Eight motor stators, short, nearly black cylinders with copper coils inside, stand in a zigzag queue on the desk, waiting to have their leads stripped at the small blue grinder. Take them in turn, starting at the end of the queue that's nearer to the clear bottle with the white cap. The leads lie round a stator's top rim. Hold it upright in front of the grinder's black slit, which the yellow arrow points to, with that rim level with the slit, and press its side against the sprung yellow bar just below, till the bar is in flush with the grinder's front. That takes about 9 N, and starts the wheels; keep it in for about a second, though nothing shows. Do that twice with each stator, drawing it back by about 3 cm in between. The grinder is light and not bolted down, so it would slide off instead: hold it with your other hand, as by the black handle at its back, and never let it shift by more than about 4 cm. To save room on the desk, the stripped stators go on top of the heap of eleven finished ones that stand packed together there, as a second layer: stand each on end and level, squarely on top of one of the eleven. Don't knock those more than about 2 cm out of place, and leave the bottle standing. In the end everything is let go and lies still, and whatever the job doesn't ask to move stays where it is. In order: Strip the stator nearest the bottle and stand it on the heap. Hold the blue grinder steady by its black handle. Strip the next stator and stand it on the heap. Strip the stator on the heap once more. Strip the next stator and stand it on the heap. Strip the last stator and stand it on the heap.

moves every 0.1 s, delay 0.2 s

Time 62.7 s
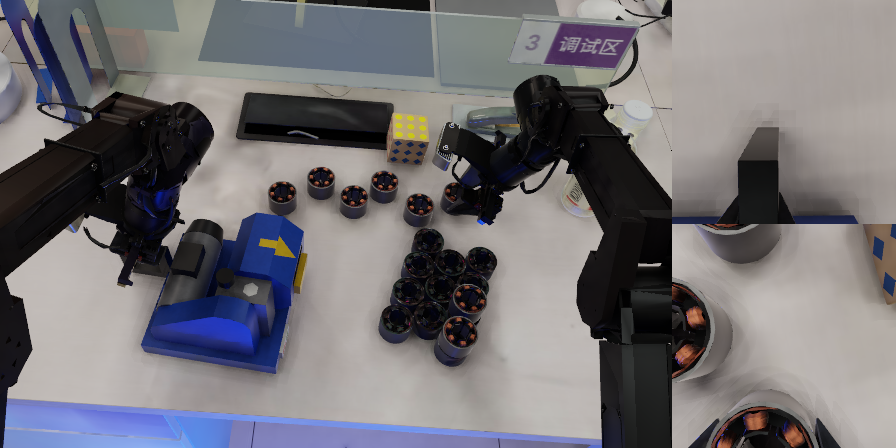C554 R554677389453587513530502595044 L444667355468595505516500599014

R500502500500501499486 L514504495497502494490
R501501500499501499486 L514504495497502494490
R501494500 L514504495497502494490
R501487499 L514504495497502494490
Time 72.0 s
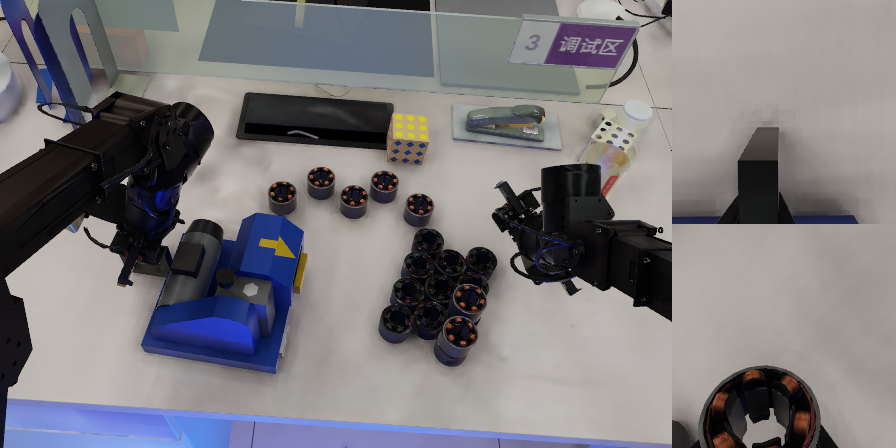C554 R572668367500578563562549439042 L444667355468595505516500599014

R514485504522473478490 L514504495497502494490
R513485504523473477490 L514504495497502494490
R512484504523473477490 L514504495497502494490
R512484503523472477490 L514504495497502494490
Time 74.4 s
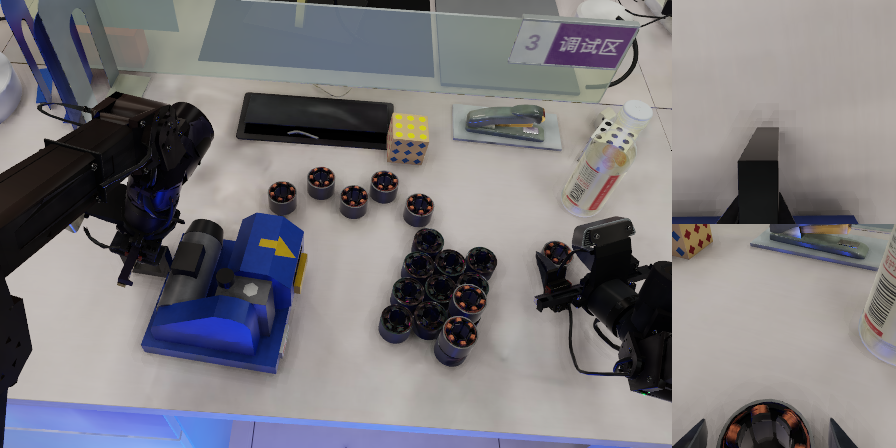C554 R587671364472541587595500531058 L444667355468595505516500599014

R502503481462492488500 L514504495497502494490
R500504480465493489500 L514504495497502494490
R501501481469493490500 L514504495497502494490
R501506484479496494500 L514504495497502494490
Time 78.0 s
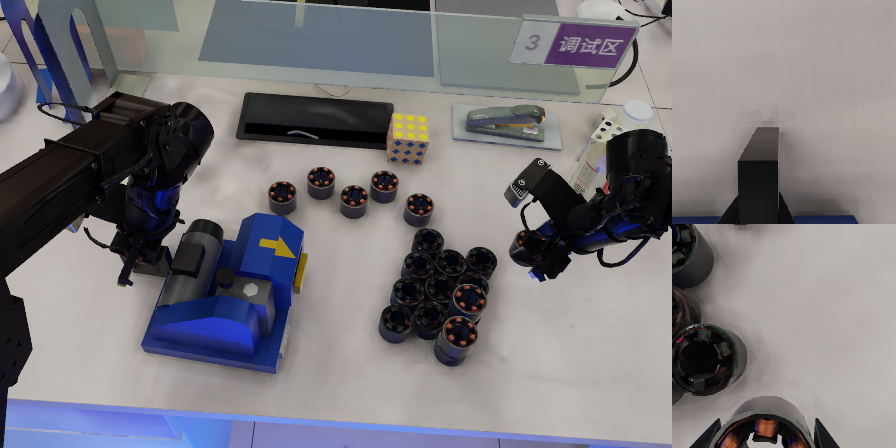C554 R570665360462588530565502576043 L444667355468595505516500599014

R438486488502483500490 L514504495497502494490
R439489487503483500490 L514504495497502494490
R441494484503484500490 L514504495497502494490
R442497483503484500490 L514504495497502494490
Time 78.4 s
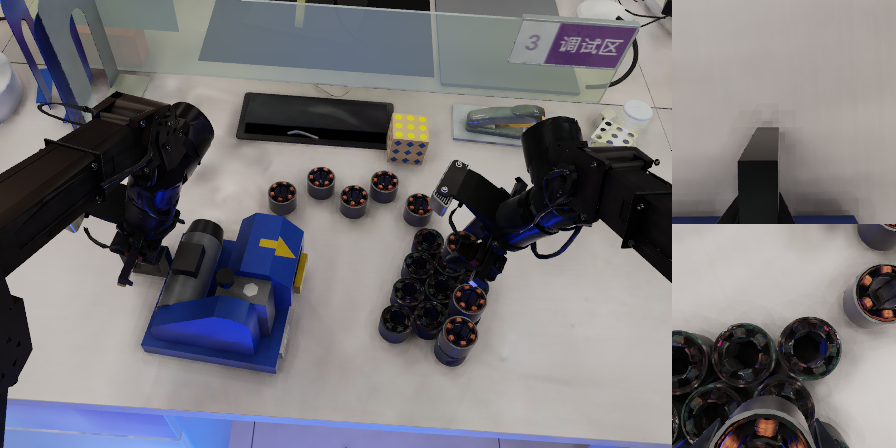C554 R545662355456587520545503589043 L444667355468595505516500599014

R443499483503484500490 L514504495498502494490
R444502483503485500490 L514504495497502494490
R453501489503489500490 L514504495497502494490
R462499496503492500490 L513504495497502494490
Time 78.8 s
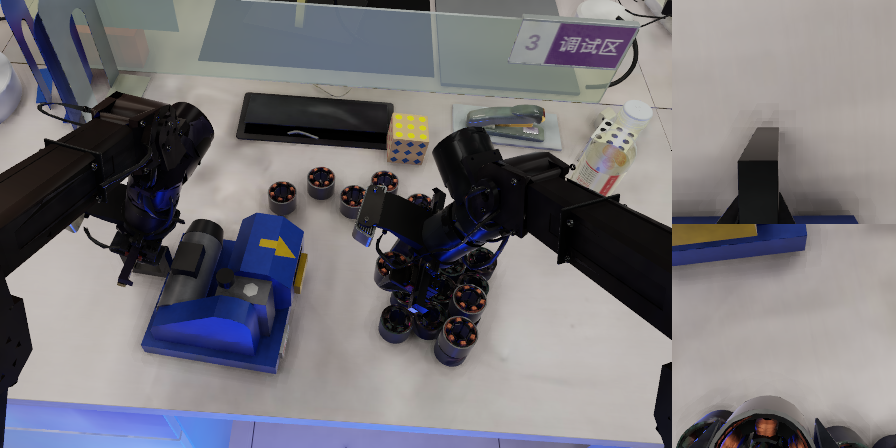C554 R522662346452587510524502597043 L444667355468595505516500599014

R474497504503497500490 L514504495497502494490
R482497506 L514504495497502494490
R491496506 L514504495497502494490
R496496506 L514504495497502494490
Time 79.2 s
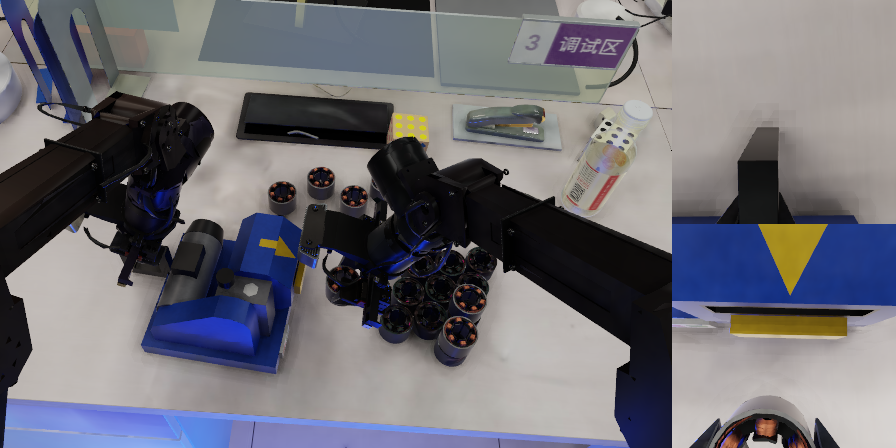C554 R509664343452588505512501599043 L444667355468595505516500599014

R498496506 L514504495497502494490
R499496506 L514504495497502494490
R499495506 L514504495497502494490
R499495506 L514504495497502494490
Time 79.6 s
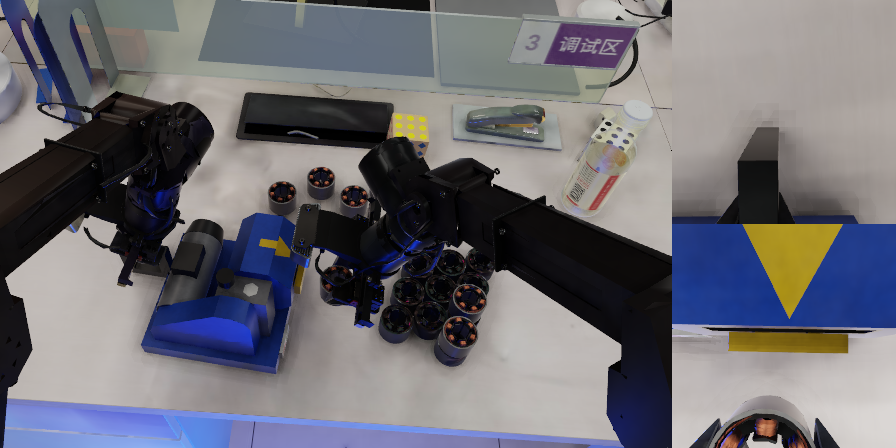C554 R508664343452588505513502599043 L444667355468595505516500599014

R499496504 L514504495497502494490
R499497502 L514504495497502494490
R500498502 L514504495497502494490
R500498501 L514504495497502494490
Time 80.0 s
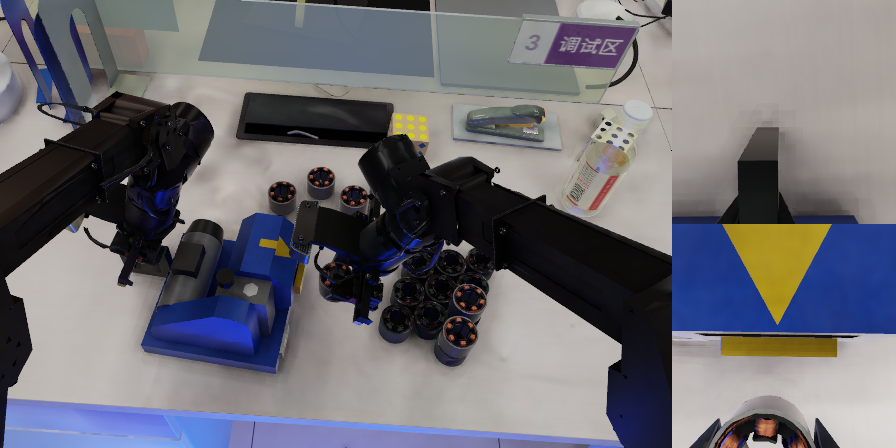C554 R507663344452587506514500599043 L444667355468595505516500599014

L514504495498502494490
L514504495497502494490
R497497503 L514504495497502494490
R493494505 L514504495497502494490
R489497504 L514504495497502494490
R487503499 L513504495497502494490
R482505499498499500490 L514504495497502494490
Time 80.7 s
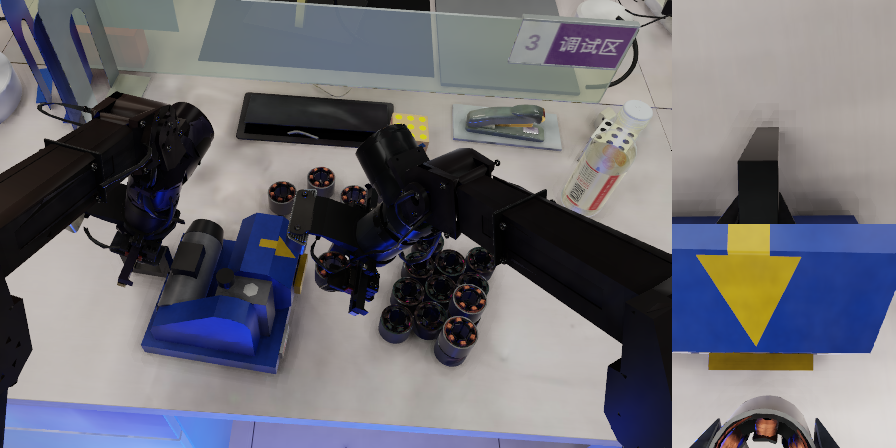C554 R505660346451587509514498599043 L444667355468595505516500599014

R477503500498499502490 L514504495497502494490
R473502502500499504490 L514504495497502494490
R468501503502498507490 L514504495497502494490
R471501502502497507490 L514504495497502494490
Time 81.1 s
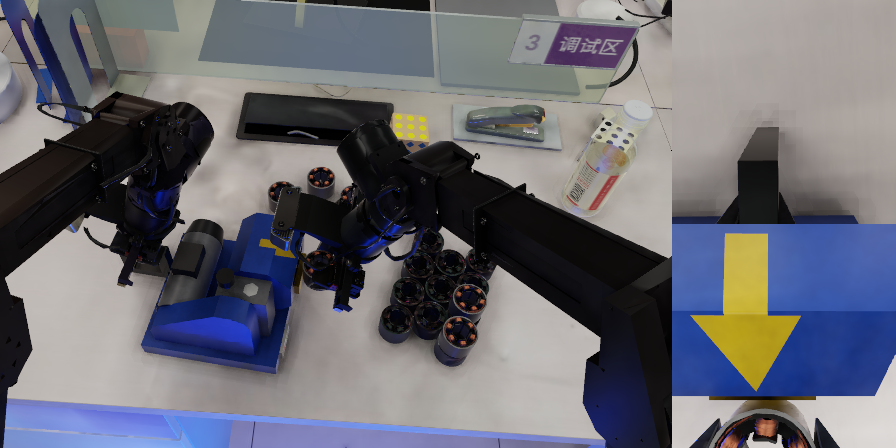C554 R501661347452588507515500599043 L444667355468595505516500599014

R470501502503496508490 L514504495497502494490
R471500502503495508490 L515504495497502494490
R472500501504495508490 L516504495497503494490
R473500500503495508490 L516504495497503494490
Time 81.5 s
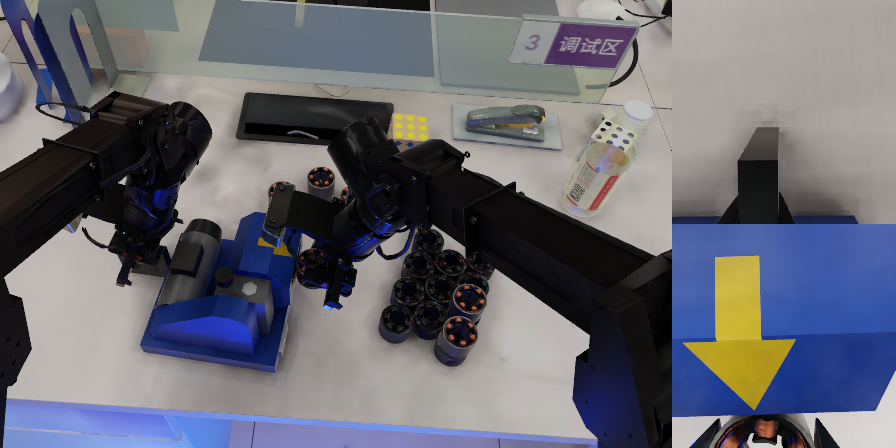C554 R500661347453588507517501599044 L444667355468595505515500599014

R473500500503495508490 L517504495497503494490
R473500500503495508490 L517504495497503494490
R473500500503495508490 L516504495497503494490
R473500500503495508490 L516504495497503494490
R473500500503495508490 L517504495497503494490
R473500500504495508490 L517504495497503494490
R473500500504495508490 L516504495497503494490
R473500500503495508490 L516504495498503493490
R473500500503495508490 L516504495498503494490
R473500500503495508490 L517504495497503494490
R473500500503495508490 L517504495497503493490
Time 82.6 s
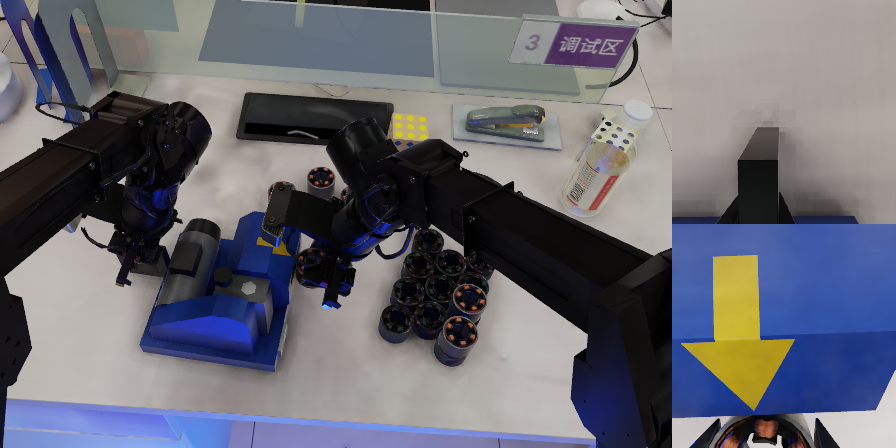C554 R500661347453588508517501598044 L444667355468594505515500599014

R473500500503495508490 L517504495497503493490
R481500499503495506490 L517504495497503493490
R490501498502496505490 L517504495497503493490
R500502497502496503490 L517504495497503493490
R510502495501496501490 L517504495497503493490
R514502494500497502490 L517504495497503493490
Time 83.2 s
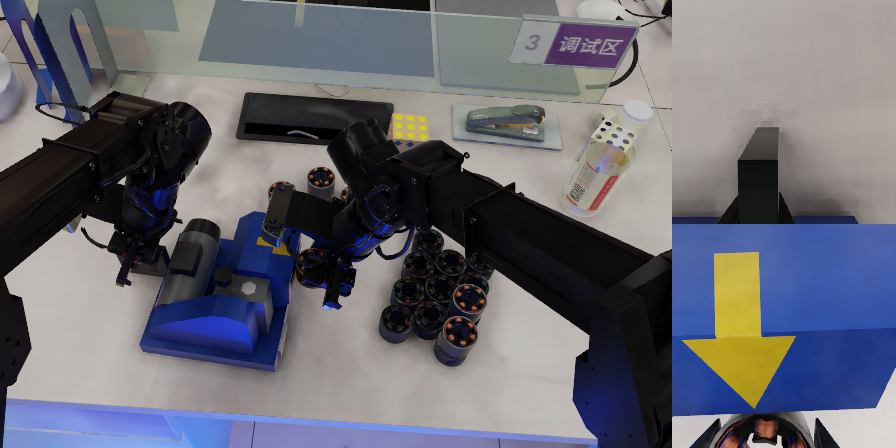C554 R501661347453588508517500599044 L444667355468594505515500599014

R521501493 L517504495497503494490
R519498496 L516504494497503494490
R512499497 L515504495497502494490
R499502497 L514504495497502494490
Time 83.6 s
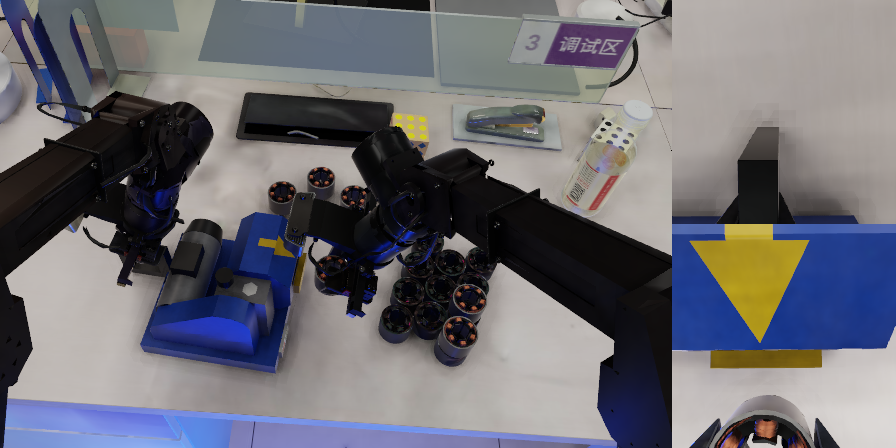C554 R507662346453588507516500599044 L444667355468595505516500599014

R491504498 L514504495497502494490
R482503499 L514504495497502494490
R476503501 L514504495497502494490
R473502502500499502490 L514504495497502494490
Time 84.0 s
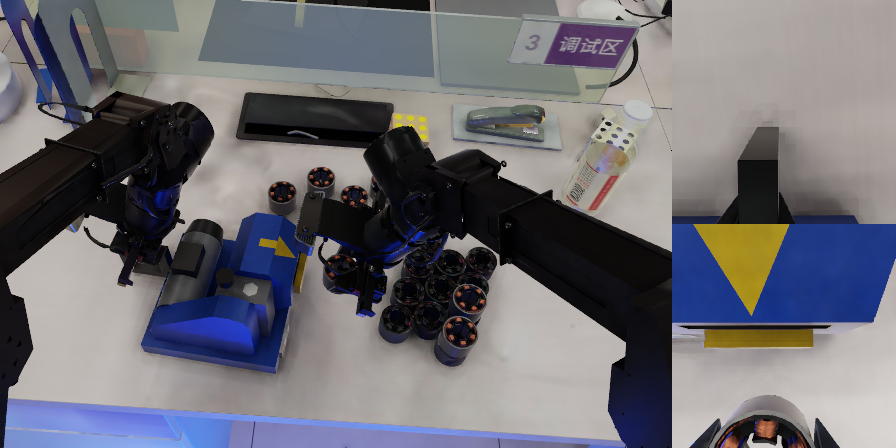C554 R508662346452587508515499599044 L444667355468595505516500599014

R475502502500499502490 L514504495498502494490
R475501502501499504490 L514504495498502494490
R469501503502497507490 L514504495497502494490
R470500503502497507490 L514504495497502494490
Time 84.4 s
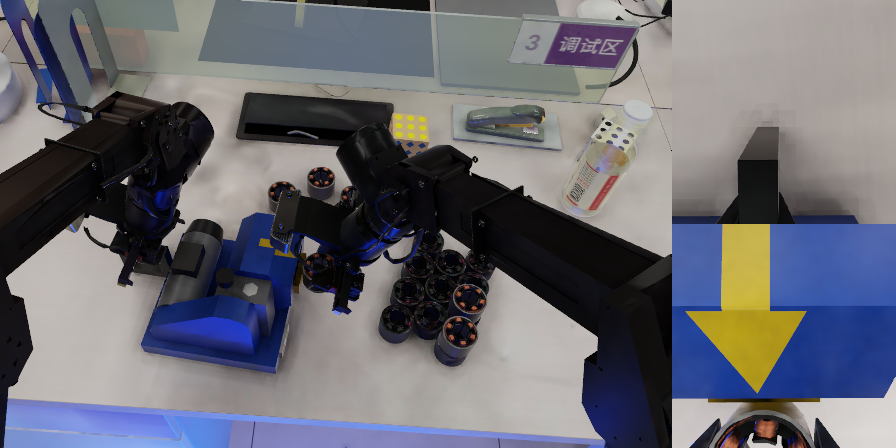C554 R501662346453588507515500599044 L444667355468595505516500599014

R470500503503496508490 L514504495497502494490
R472500502504496508490 L515504495497502494490
R473499502504495508490 L516504495497503494490
R473499502504495508490 L516504495497503494490
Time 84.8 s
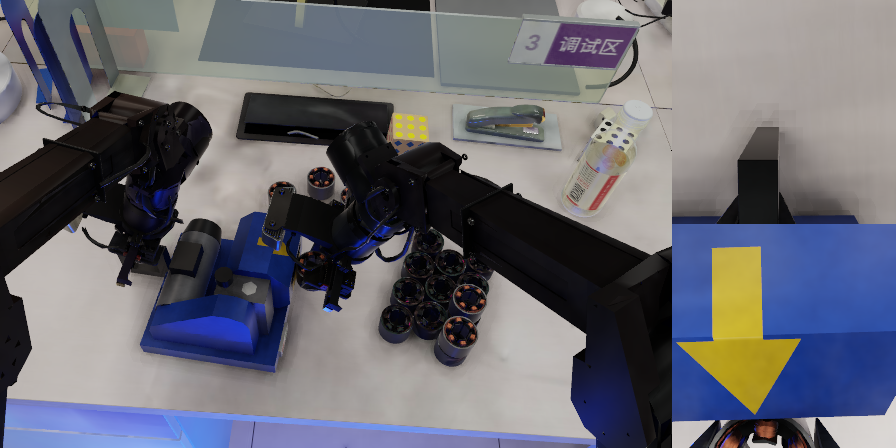C554 R500662347453588507517501599044 L444667355468595505515500599014

R473500501504495508490 L516504495497503494490
R473500502504495508490 L516504495497503494490
R473499502504495508490 L516504495497503494490
R473499502504495508490 L516504495497503494490
R473500501504495508490 L516504495497503494490
R473500501504495508490 L516504495497503494490
R473499502504495509490 L516504495497503494490
R473499502504495508490 L516504494497503494490
R472499502504495508490 L516504495497503494490
R481498500503496507490 L516504495497503494490
R489496499503496505490 L516504495497503494490
R500500498502496503490 L516504495497503494490
R510503496501497502490 L516504495497503494490
R514500496501498503490 L516504495497503494490
R520497496500500502490 L515504494497502494490
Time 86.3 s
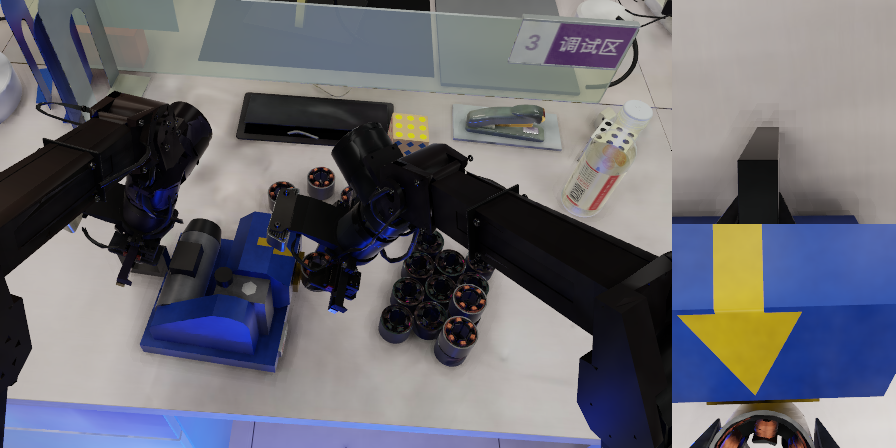C554 R502662347453588508516500599044 L444667355468595505515500599014

R527495502500514501490 L514504495497502494490
R529498504500526501490 L514504495497502494490
R532500507500534501490 L514504495497502494490
R532500510500536501490 L514504495497502494490
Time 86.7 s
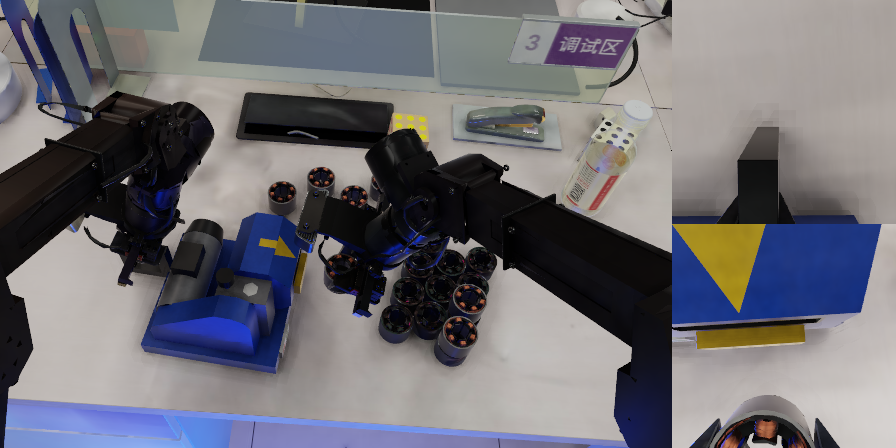C554 R510662346453587513526500597044 L444667355468595505516500599014

R533500512500537501490 L514504495498502494490
R534500511500538501490 L514504495498502494490
R535500510500538501490 L513504495497502494490
R535500510501537501490 L514504495497502494490
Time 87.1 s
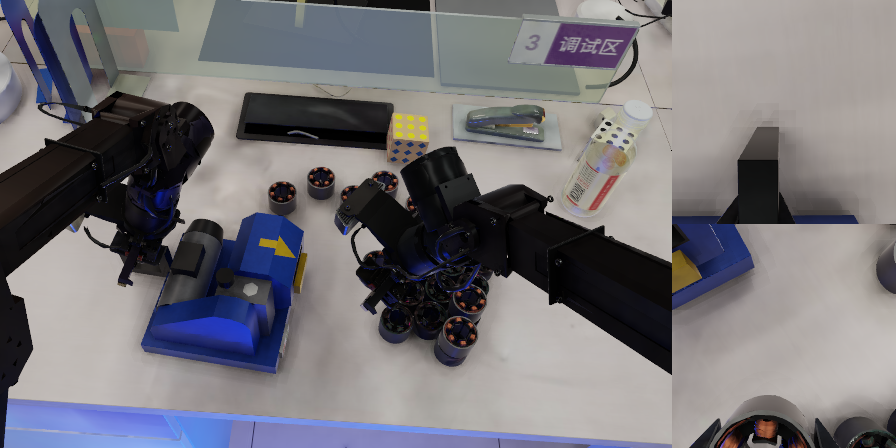C554 R522662348463587532565500576044 L444667355468595505516500599014

R536501510501537501490 L514504494497502494490
R537501510501538500490 L513504495497502494490
R537500510501538500490 L514504494497502494490
R538500508501538500490 L514504494497502494490
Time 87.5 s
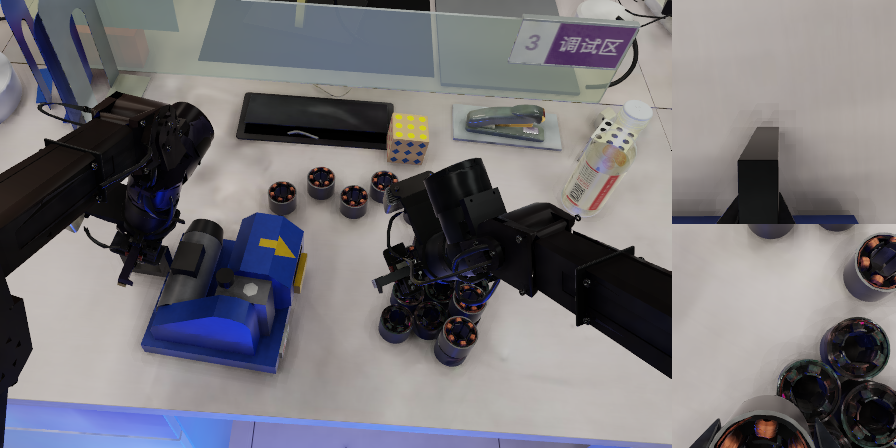C554 R535662351481587545592500539044 L444667355468595505516500599014

R539501507500538500490 L513504494497502494490
R539502506499538499490 L514504494497502494490
R533504502500535499490 L514504495497502494490
R528508496500531499490 L513504495497502494490
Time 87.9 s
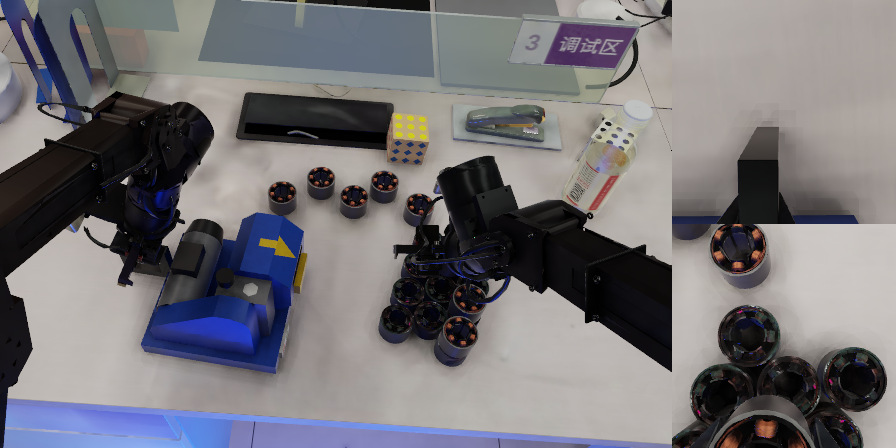C554 R547661355502587549600501494044 L444667355468595505516500599014

R516510490499519498490 L514504494497502494490
R507511488499509497490 L514504494497502494490
R505509491499503497490 L513504495497502494490
R504503496500502497490 L514504495497502494490
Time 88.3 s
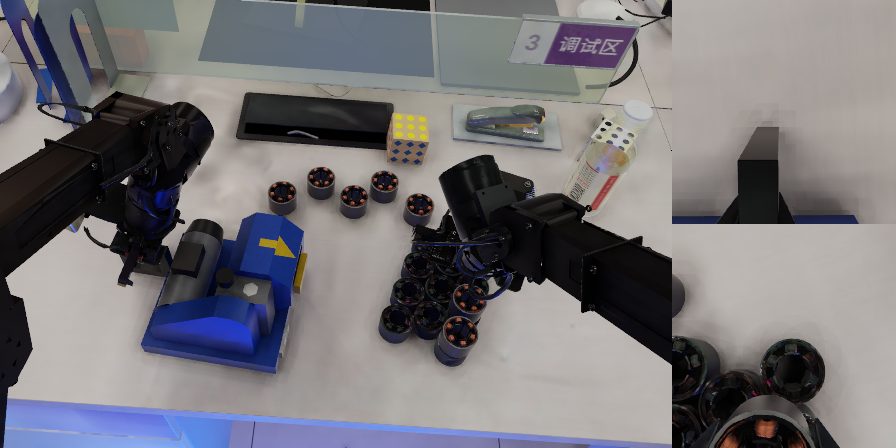C554 R554663353516587546593502463044 L444667355468595505516500599014

R504499500502502498490 L514504494497502494490
R505499501502502498490 L513504494497502494490
R505499501501501497490 L513504495497502494490
R505500500501501497490 L514504495497502494490
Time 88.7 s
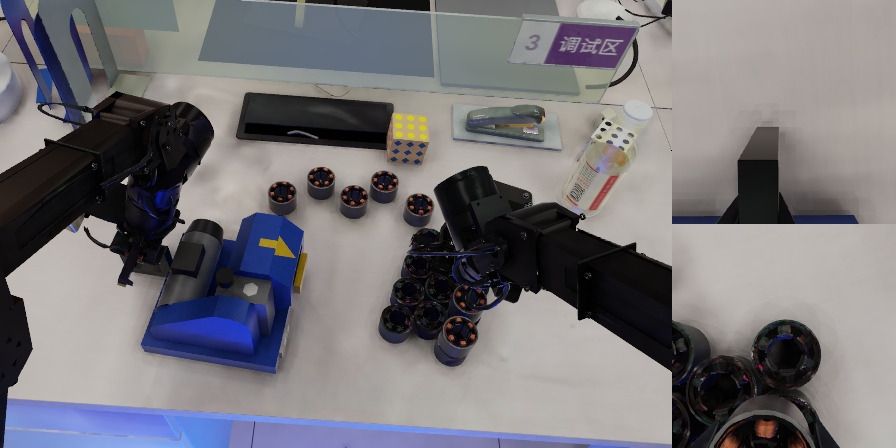C554 R554665351517588545593502462044 L444667355468595505516500599014

R504500500 L514504494497502494490
R503500500 L513504494497502494490
L514504495497502494490
L514504495497502494490
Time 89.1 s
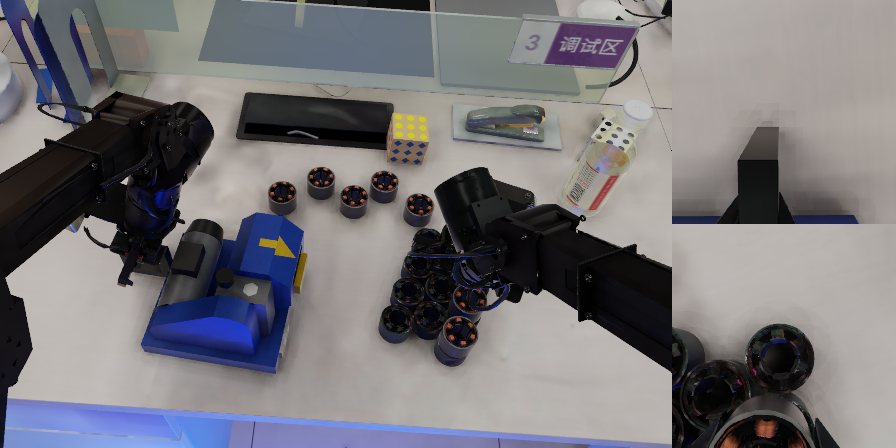C554 R555665352519587546592500461044 L444667355468595505516500599014

L514504494497502494490
R499503499 L514504494497502494490
R498505498 L514504494497502494490
R498506498 L514504494497502494490
R498505500 L513504495497502494490
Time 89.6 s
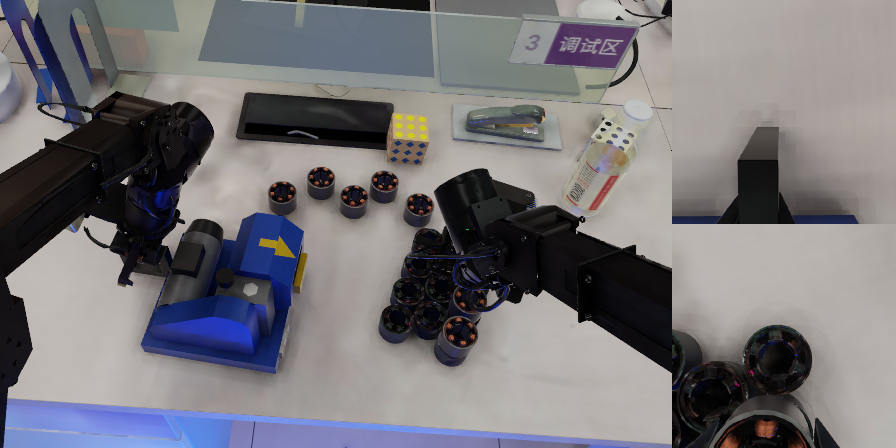C554 R555665351520587546592500461044 L444667355468595505516500599014

R499503501500500500514 L514504495497502494490
R499503500500500500514 L514504494497502494490
R499503499499500500510 L514504494497502494490
R499504498 L514504494497502494490
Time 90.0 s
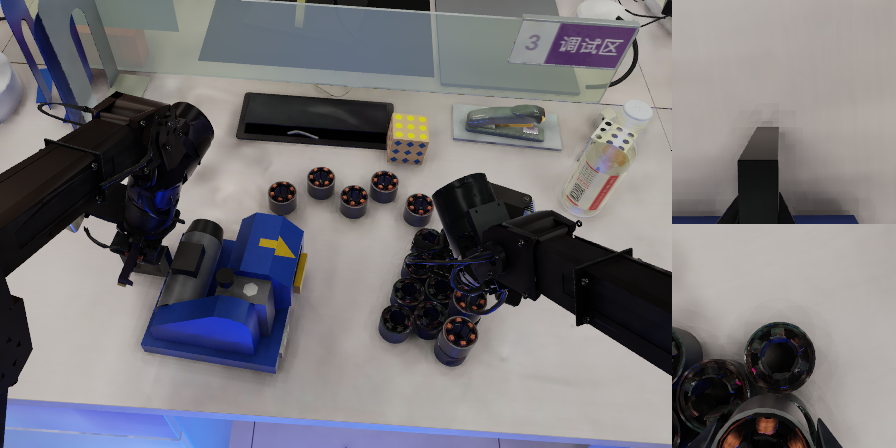C554 R555666352520586547592500461050 L444667355468595505516500599014

R499505497 L514504494497502494490
R499505497 L513504495497502494490
R499497497 L513504495497502494490
R499488497 L514504494497502494490
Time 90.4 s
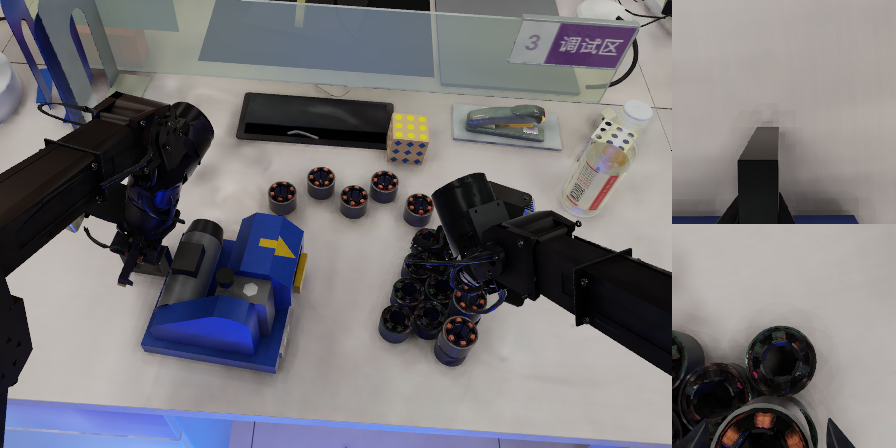C554 R555666352520586547592500461056 L444667355468595505516500599014

R499474499499496501500 L514504494497502494490
R499464499500492501500 L513504494497502494490
R495471506500488500500 L514504494497502494490
R492483512499487500500 L514504495497502494490
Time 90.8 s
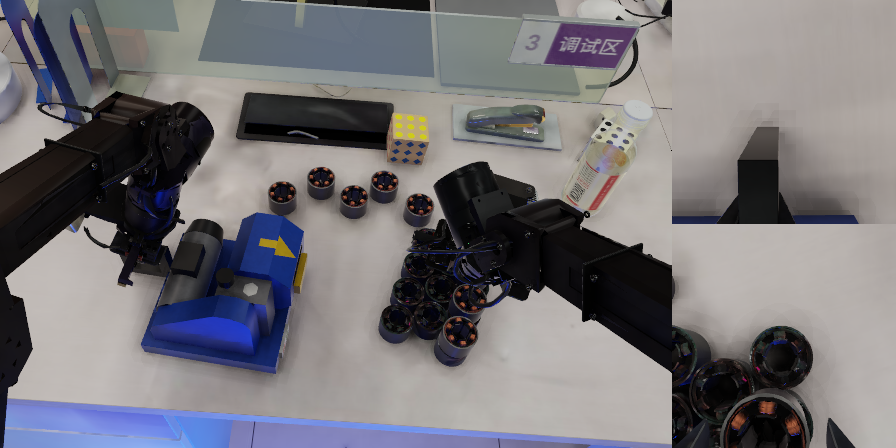C554 R555660352518586547593500464056 L444667355468595505516500599014

R485499526498485500500 L513504495497502494490
R479509537498483499500 L513504494497502494490
R474514546499480500500 L514504494497502494490
R472513550500479500500 L514504495497502494490
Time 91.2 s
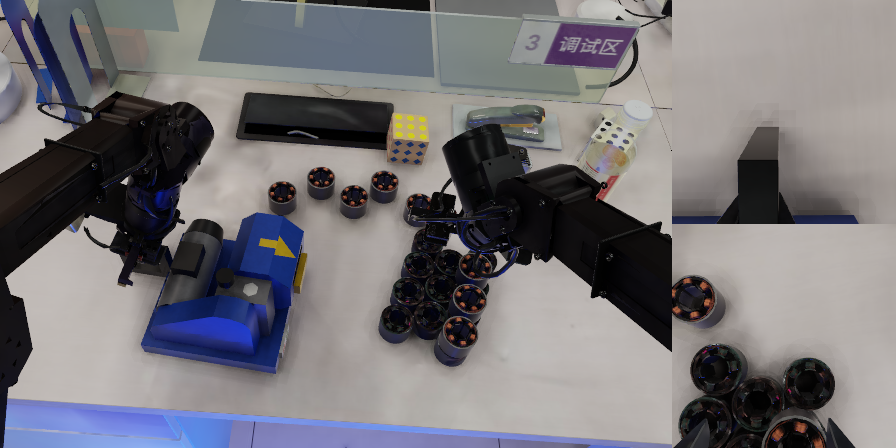C554 R551654359511586549598500479056 L444667355468595505516500599014

R477514543501480501500 L514504494497502494490
R481516533500482501500 L513504494497502494490
R489515518500487500500 L514504495497502494490
R494513508501491500500 L514504495497502494490
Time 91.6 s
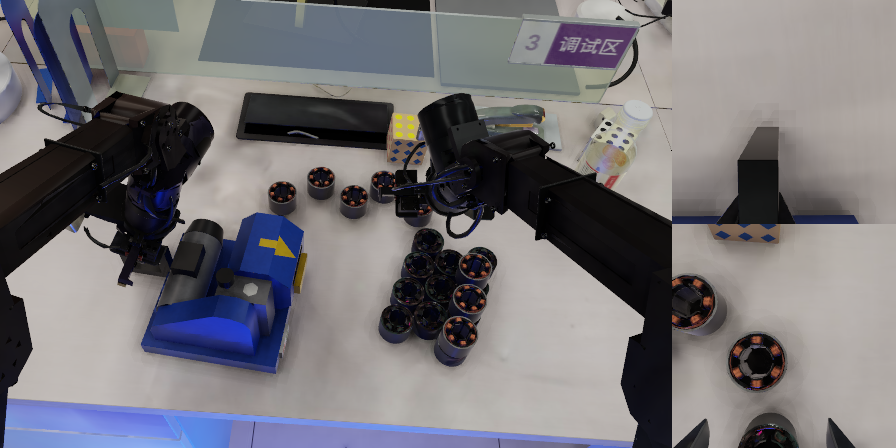C554 R542661376500587549600499502056 L444667355468595505516500599014

R496507503501495501500 L514504494497502494490
R498503502500497501500 L514504494497502494490
R498501501 L513504495497502494490
R498500501 L514504494497502494490
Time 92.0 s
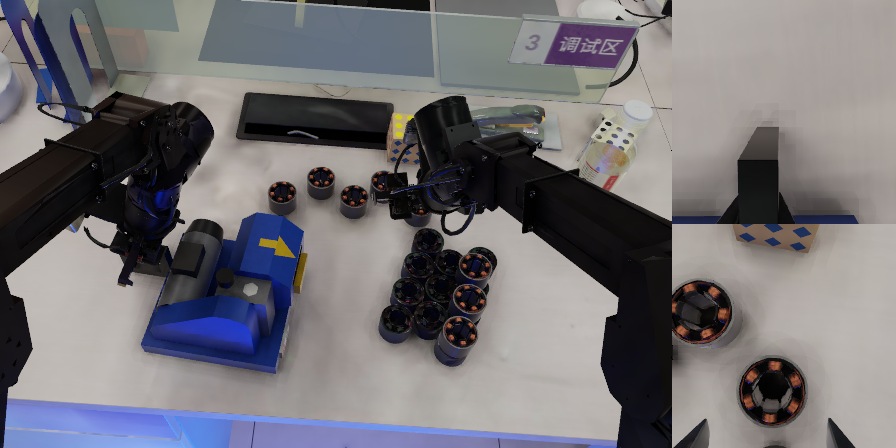C554 R540665379496587549599499511056 L444667355468595505516500599014

R498500501 L514504495497502494490
L513504495497502494490
L513504494497502494490
L514504494497502494490
L514504495497502494490
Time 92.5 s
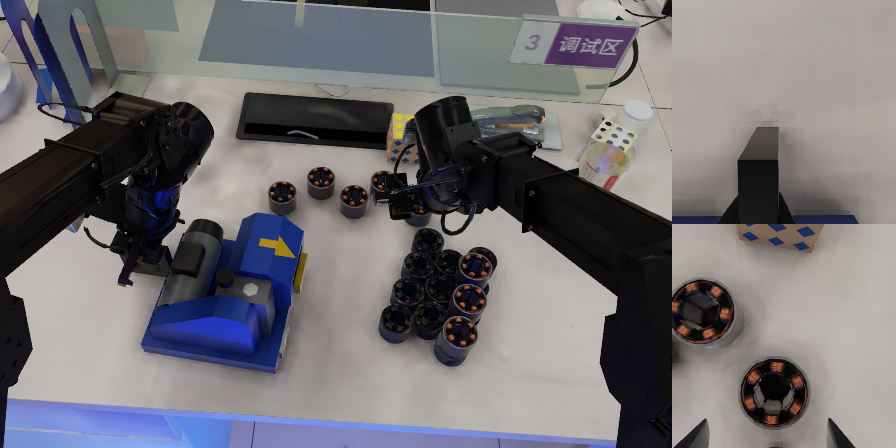C554 R540665379495587549599499512056 L444667355468595505516500599014

L514504494497502494490
R500492500 L513504494497502494490
R500484500 L513504495497502494490
R504477492500501500500 L514504495497502494490
R507473483500502500500 L514504494497502494490
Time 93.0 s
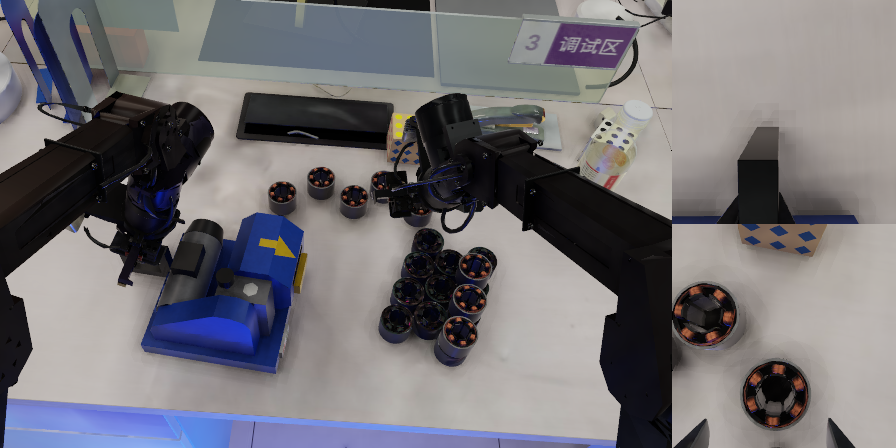C554 R540664379494587549599499513056 L444667355468595505516500599014

R514478466500505500500 L513504494497502494490
R521488452499508500500 L513504495497502494490
R524493444499509500500 L514504495497502494490
R524492444500510500500 L514504494497502494490
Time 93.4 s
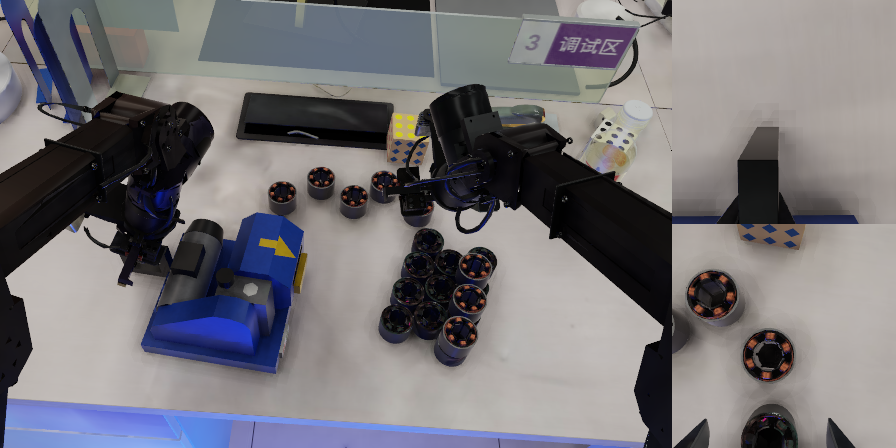C554 R543656371496587549600500510056 L444667355468595505516500599014

R520496456501509500500 L514504494497502494490
R516502466500508500500 L514504494497502494490
R509510481500506500500 L513504494497502494490
R504513492501505500500 L514504494497502494490
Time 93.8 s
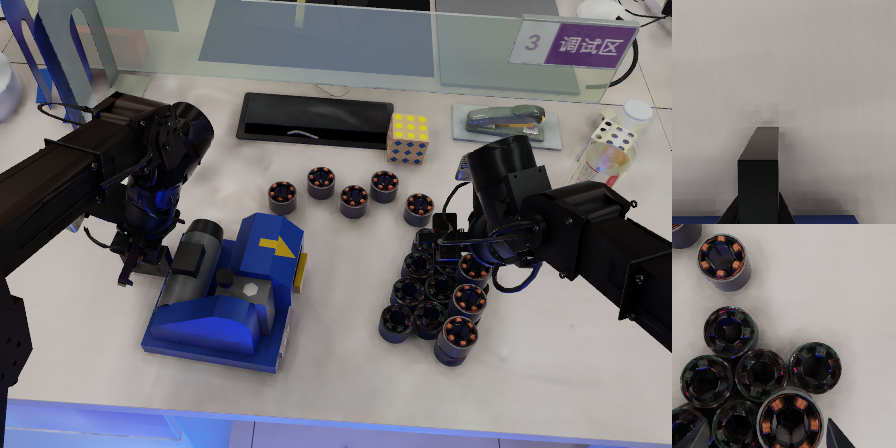C554 R552654351501588548600500499056 L444667355468595505516500599014

R501508499501503500500 L514504495497502494490
R501502500 L514504495497502494490
L513504494497502494490
L514504494497502494490
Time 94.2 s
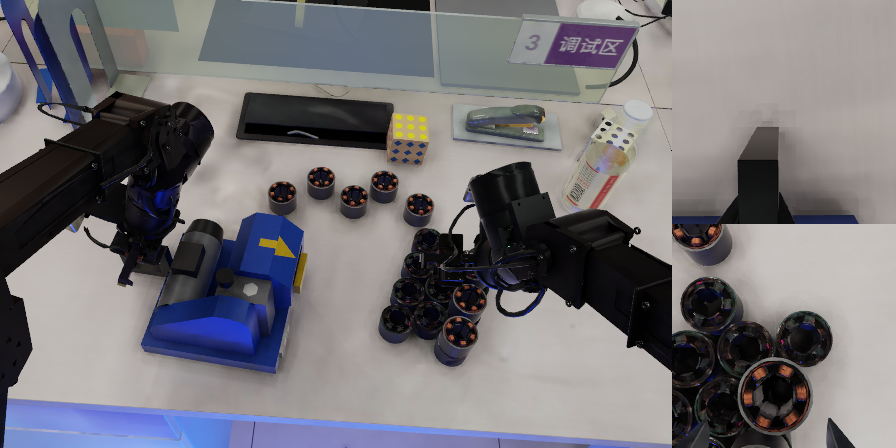C554 R553657347502588547600500495056 L444667355468595505516500599014

L514504495497502494490
L513504494497502494490
L514504494497502494490
L514504495497502494490
L514504494497502494490
L513504494497502494490
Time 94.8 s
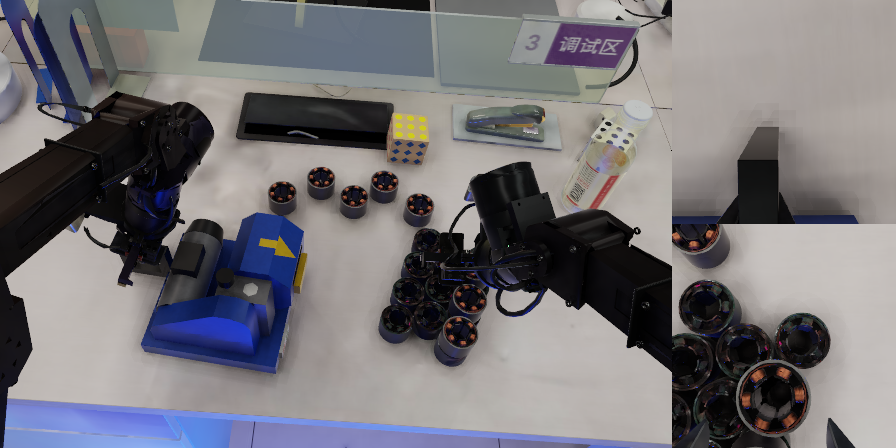C554 R554657348503588548600500494056 L444667355468595505516500599014

L513504495497502494490
R501506505 L514504495497502494490
R501511510 L514504494497502494490
R501519511 L513504494497502494490
R501523509 L514504495497502494490
R500521505 L514504495497502494490
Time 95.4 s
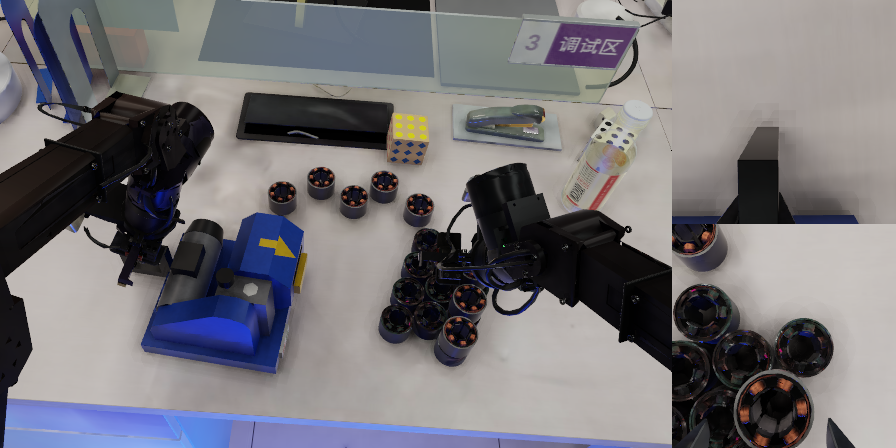C554 R554660349503588548600500494056 L444667355468595505516500599014

R499516503 L513504494497502494490
R499508502501499500472 L514504494497502494490
R499504501500499500472 L514504495497502494490
R498501500500499501484 L514504495497502494490
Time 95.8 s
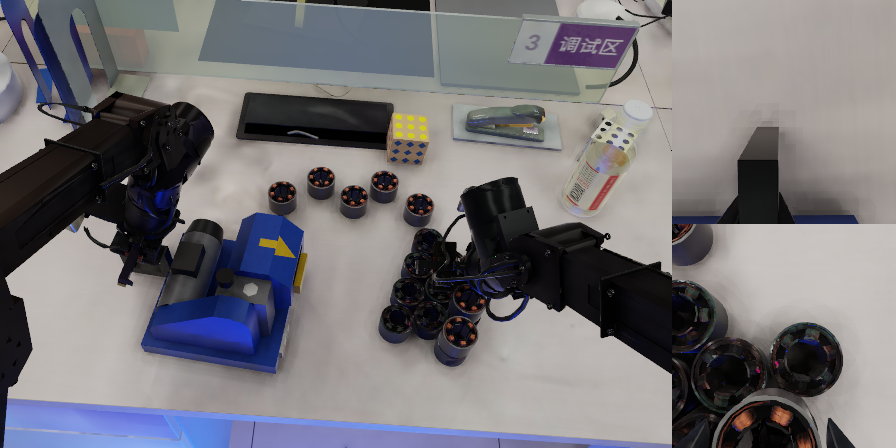C554 R554667351504588548600499493050 L444667355468595505516500599014

R498501500500499501485 L514504494497502494490
R498501500500499501485 L513504494497502494490
R498501500500499501485 L513504494497502494490
R499494500499497501490 L514504494497502494490
R499486500499496500490 L514504495497502494490
R496476499499485500490 L513504495497502494490
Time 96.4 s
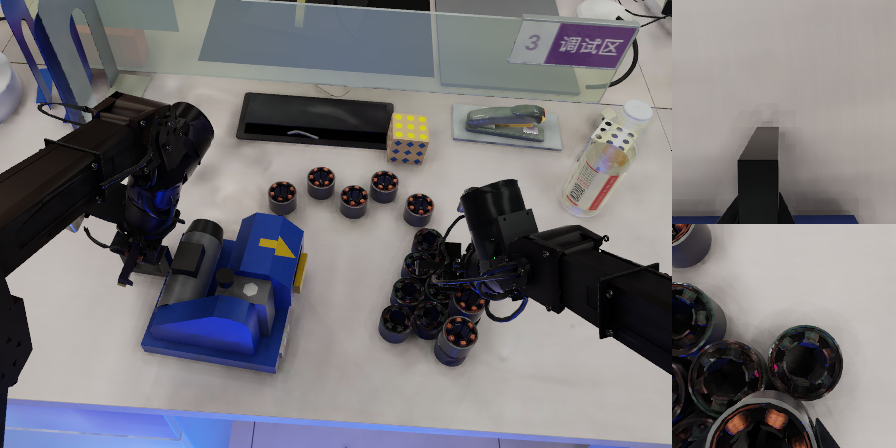C554 R554667351504587548600499494044 L444667355468595505516500599014

R494467501501475500490 L514504494497502494490
R482474500502468500490 L514504494497502494490
R470486496502465500490 L514504494497502494490
R461494493501464500490 L513504495497502494490
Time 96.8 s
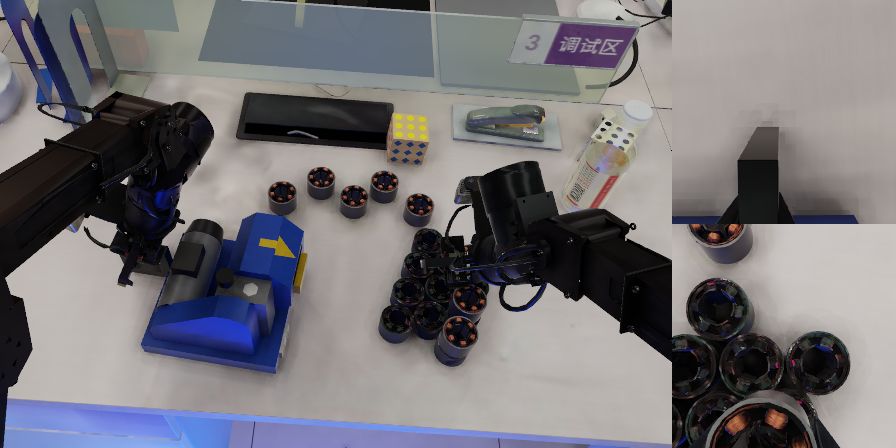C554 R552660351493588547599500515044 L444667355468595505516500599014

R459495495501464500490 L514504494497502494490
R460497496501465500490 L514504494497502494490
R461499495501465501490 L514504495497502494490
R460501493501465501490 L514504494497502494490
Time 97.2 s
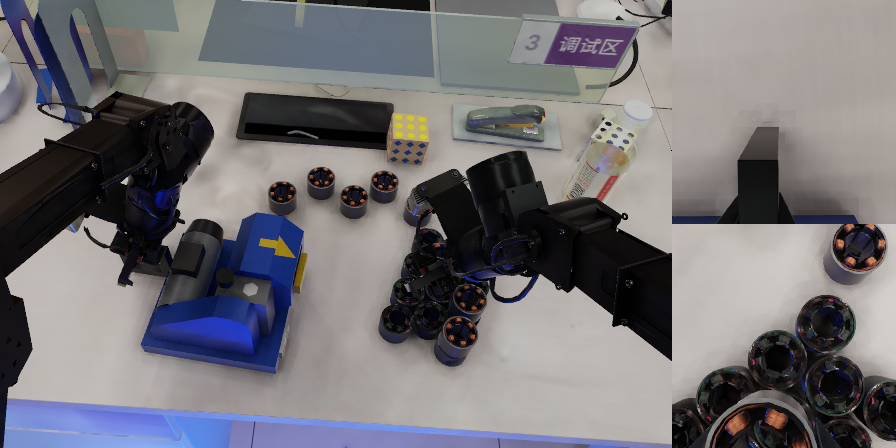C554 R539659349474588539583500555044 L444667355468595505516500599014

R460502493501464501490 L513504494497502494490
R460504492500464501490 L513504495497502494490
R461505492500464501490 L514504495497502494490
R463504493500469502490 L514504494497502494490
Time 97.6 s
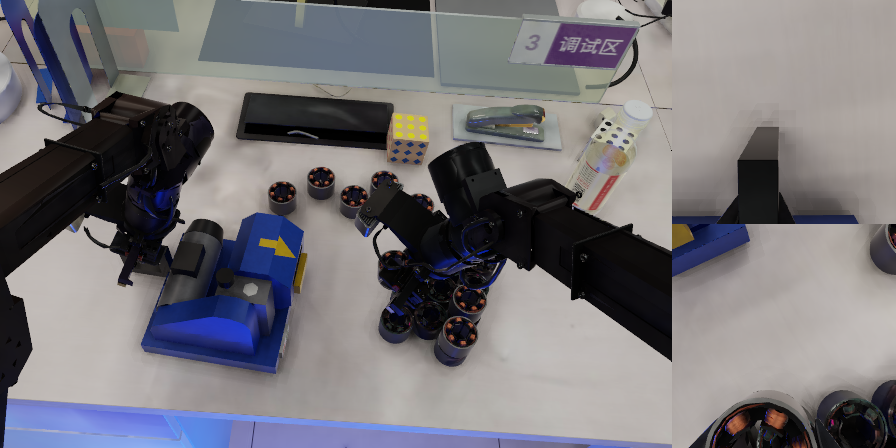C554 R525661347459588524552501586044 L444667355468595505516500599014

R464502493500474502490 L513504494497502494490
R472499496500485502490 L514504495497502494490
R478497497500493502490 L514504495497502494490
R488496499499498502490 L514504494497502494490
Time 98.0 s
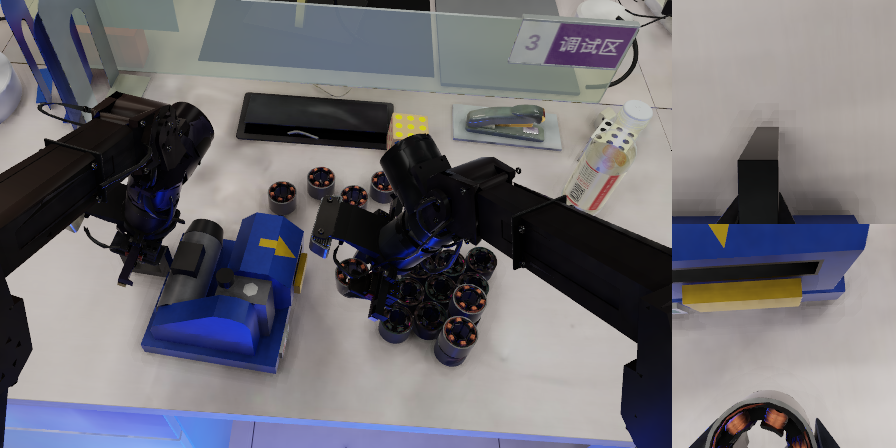C554 R512664345454588508519501598044 L444667355468595505516500599014

R495495500 L513504494497502494490
R498496499 L514504494497502494490
R498496498 L514504495497502494490
R497496498 L513504495497502494490
